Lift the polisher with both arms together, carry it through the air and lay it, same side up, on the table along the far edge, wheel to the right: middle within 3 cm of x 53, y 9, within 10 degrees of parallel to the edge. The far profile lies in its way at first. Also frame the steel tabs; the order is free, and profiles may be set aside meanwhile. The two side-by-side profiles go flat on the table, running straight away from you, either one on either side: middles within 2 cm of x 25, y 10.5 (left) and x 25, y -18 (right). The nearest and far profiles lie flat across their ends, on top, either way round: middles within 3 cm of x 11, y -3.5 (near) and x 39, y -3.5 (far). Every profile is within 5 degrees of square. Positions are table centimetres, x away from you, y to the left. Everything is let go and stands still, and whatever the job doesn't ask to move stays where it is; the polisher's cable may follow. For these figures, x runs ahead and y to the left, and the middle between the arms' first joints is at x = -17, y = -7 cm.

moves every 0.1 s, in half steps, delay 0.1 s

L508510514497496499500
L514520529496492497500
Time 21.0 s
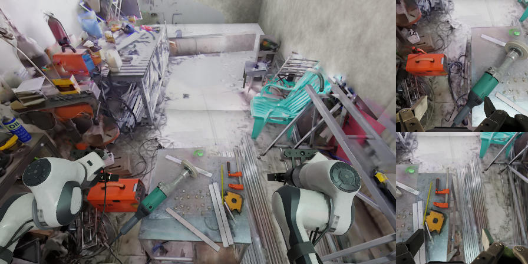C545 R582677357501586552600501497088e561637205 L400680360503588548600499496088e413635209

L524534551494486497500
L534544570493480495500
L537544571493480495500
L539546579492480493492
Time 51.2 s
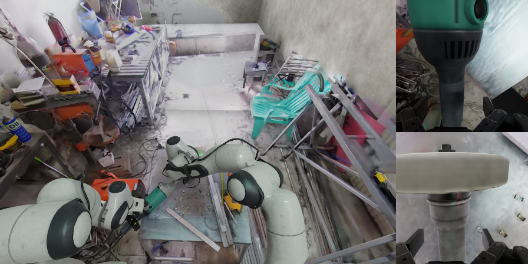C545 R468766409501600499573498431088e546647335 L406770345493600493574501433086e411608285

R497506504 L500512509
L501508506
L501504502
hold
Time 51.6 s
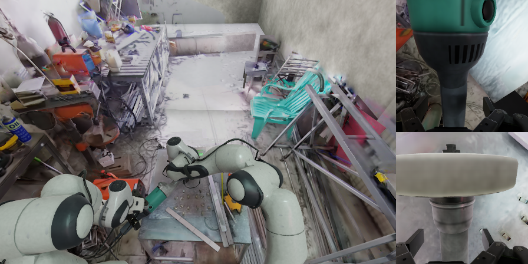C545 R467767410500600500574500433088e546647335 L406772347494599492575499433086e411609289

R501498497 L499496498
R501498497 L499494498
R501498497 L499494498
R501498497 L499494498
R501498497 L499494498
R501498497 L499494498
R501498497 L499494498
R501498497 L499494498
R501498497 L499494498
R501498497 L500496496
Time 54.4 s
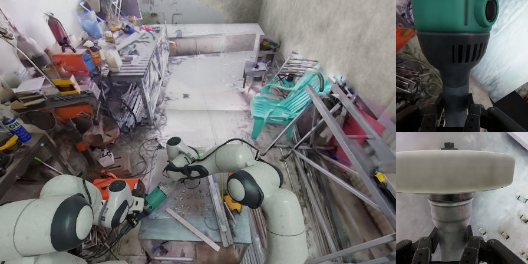C545 R467766409500600499574500433043e546647335 L406771347493600493575500434040e411608288

R499500503500500500460 L502502499498500501461
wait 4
R499496503 L502498499
R499490503 L502492499
R499484503 L502486499
R499476503 L502478499
R499470503 L502472499
R499464503 L500466500
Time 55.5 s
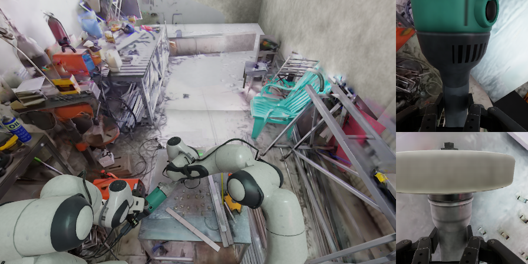C545 R467766409500600499574499433043e546647335 L406771346493599492575500434040e411608288

R499464503 L499468503
R500466504 L498468505
R498466505 L495468507
R499466507 L496468509
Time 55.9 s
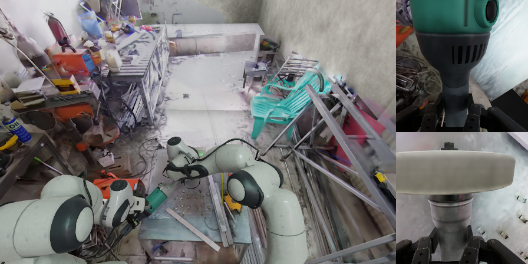C545 R467766409500600499575499433043e546647335 L407771345493599490575499434039e411608287

R499466507 L496468509
R499466507 L496468509
R499466507 L494468510
R499466507 L495468512
R500466509 L495470512506502499490
R500468512 L494474515506502499490
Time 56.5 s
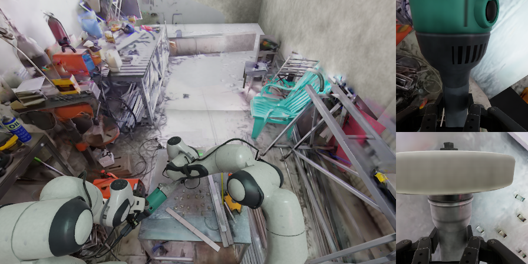C545 R467766408500600498574498433043e546646334 L407770345493599489575498434039e412608285

R500472512 L496482514506502499490
R499480510 L497490511
R500490504 L498498505
hold
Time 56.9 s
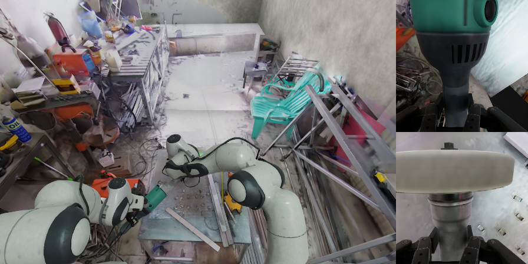C545 R467762410500600500574500433043e546645333 L406767346493599492575500434039e412607281

R501504497 L499506498
R500506500 L499506498
R500504500 L500506500
R499494503 L498496501
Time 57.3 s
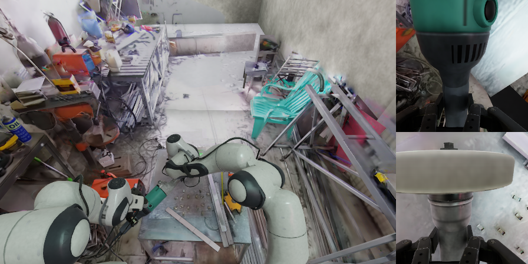C545 R467762409500600499574499433043e546644333 L406767346493599492575500433039e412607281

R499484503 L499486503
R500472504 L499474503
R498462505 L498462505
R502456512503502501490 L497456515501502502490
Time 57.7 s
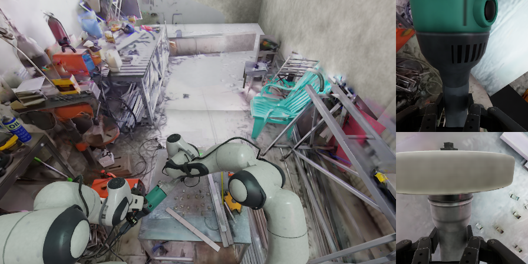C545 R468761409501600499574499432043e547644333 L406766346493599492574499433039e413607280

R505454518503504501490 L496454525501504502490
R513462523503508501490 L495464540500508500490
R517472527501512502490 L493472550500512500490
R522482531500514500490 L493484561500514500490
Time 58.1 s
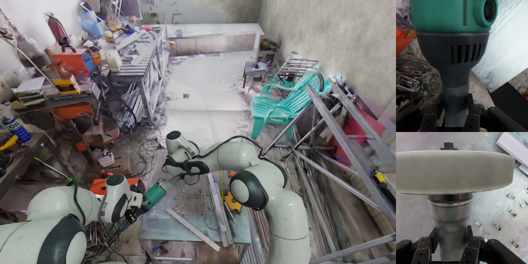C545 R468756410500600499572499431043e548642332 L406761349493599493573500431039e413607275

R525490537500516500490 L493490570498514501490
R527496540500516500490 L494498579497516502490
R529498544502518499490 L491504587496518500490
R529500548503522501490 L488510598496520500490
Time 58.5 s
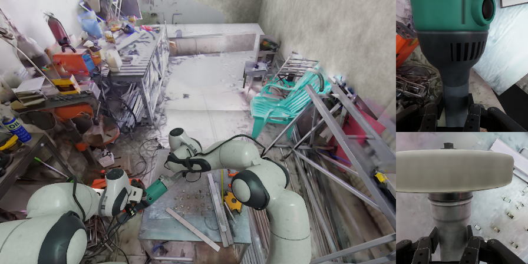C545 R472754413500600499567499426043e549641332 L405758356493600495568501426040e413607277

R527500549503522501490 L486512606495522503490
R526502552501524502490 L483512614495522503490
R526502554501524502490 L483514617495522503490
R515502547501518502490 L483514597496518505490
